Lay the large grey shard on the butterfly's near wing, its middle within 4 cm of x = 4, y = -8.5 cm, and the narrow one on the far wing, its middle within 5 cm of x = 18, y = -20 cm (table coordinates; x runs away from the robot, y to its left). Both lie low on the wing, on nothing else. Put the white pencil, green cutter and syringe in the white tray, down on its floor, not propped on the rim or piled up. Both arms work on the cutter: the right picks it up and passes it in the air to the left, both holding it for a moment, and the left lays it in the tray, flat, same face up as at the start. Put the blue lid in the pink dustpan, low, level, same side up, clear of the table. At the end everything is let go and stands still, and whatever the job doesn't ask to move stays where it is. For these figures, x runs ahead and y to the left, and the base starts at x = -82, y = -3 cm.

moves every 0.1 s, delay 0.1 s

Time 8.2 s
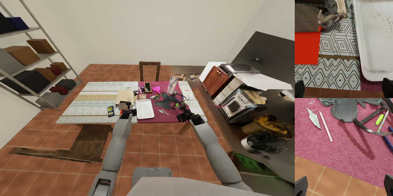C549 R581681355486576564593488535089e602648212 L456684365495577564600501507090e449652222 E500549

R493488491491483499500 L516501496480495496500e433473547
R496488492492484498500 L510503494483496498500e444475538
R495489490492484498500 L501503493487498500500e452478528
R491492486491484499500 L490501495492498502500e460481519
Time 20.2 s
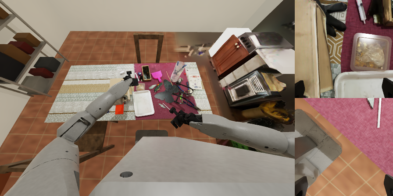C568 R557682279483597517571500570089e661595229 L460683367495588547599499513090e403625251 E500568

B520501499
B520501499
B519501499
B519501499
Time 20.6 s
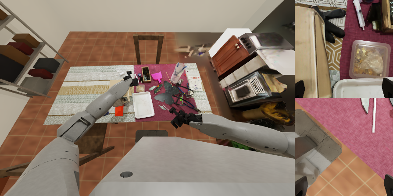C568 R556679277483597517570500572089e661593229 L457680363494588547599499515090e403622246 E500568

B519501500
B519501500
B519501499
B519501499
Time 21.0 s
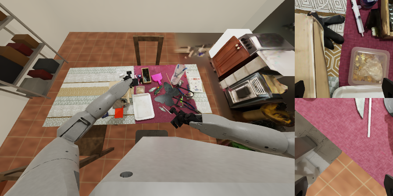C568 R559683275483597517571500571089e664597227 L462684363494588547599499514090e406626247 E500568

B519501499
B520501499
B520501499
B520501499
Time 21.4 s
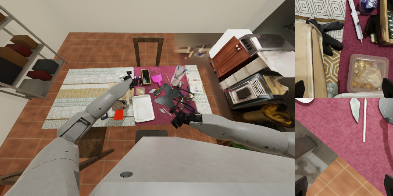C568 R559680276483597517571500570089e664593227 L462681364495588547599499513090e406623249 E500568

B519501499
B519500499
B519500500
B519500500
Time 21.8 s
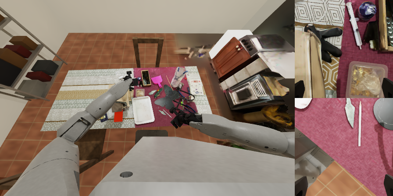C567 R560680277483597517571500571089e665593228 L463681364494588547599499514090e407623249 E500568

B520500499
B520500499
B520500499
B519500499
